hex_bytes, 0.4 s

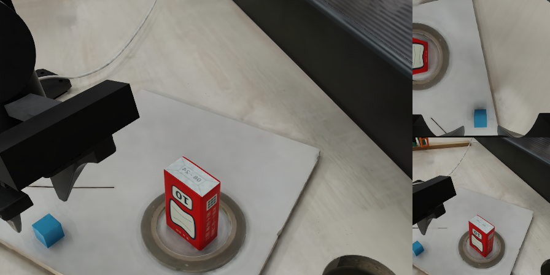R -155 304 264, 21 96 -18, -65 0 -76, 47. Camera 358, 1 64 77, 100 -1 0

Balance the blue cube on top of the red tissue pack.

7E38078C58047F97FD5F9
